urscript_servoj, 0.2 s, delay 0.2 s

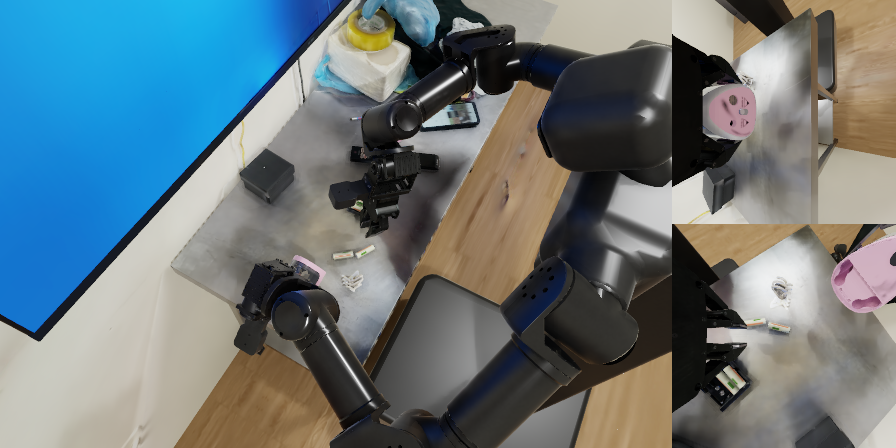R joints -70 -17 85 -88 -121 65 -48, 387 51 56, 10 21 -97, 78 -63 -5, 22. L joints -25 53 -28 -102 178 -28 83, 443 260 90, -1 -51 -86, 100 0 -1, 77. Camera 174 574 1059, 25 -43 -87, -87 -50 0
servoj([-1.2208, -0.2894, 1.4905, -1.5282, -2.1043, 1.1337, -0.8399]) # right
rq_move(202) # right
servoj([-0.4278, 0.9277, -0.4970, -1.7841, 3.1048, -0.4838, 1.4560]) # left
rq_move(73) # left

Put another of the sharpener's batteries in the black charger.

servoj([-1.2378, -0.2095, 1.5116, -1.5497, -1.9567, 1.2021, -0.7313]) # right
rq_move(191) # right
rq_move(106) # left
